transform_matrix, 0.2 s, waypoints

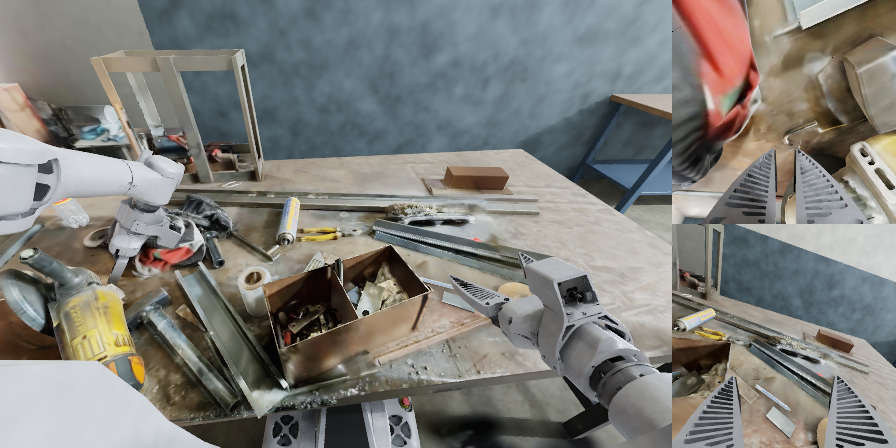R 114 -256 239, 92 1 -38, 14 -94 31, 119. L 242 600 65, -21 57 -79, -94 -34 0, 24. Base. Camera -221 24 620, 78 0 -63, 0 -100 1
right matrix: 0.359 0.138 0.923 0.114 0.337 -0.941 0.009 -0.256 0.870 0.308 -0.384 0.239; gripper: 0.119
left matrix: 0.273 -0.939 -0.211 0.242 -0.743 -0.345 0.573 0.600 -0.611 0.001 -0.792 0.065; gripper: 0.024
base: 0.000 0.000 0.000

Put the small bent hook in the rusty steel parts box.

right matrix: 0.358 0.138 0.923 0.114 0.337 -0.941 0.010 -0.257 0.871 0.308 -0.384 0.239
left matrix: 0.268 -0.937 -0.226 0.237 -0.743 -0.350 0.570 0.602 -0.613 0.015 -0.790 0.058
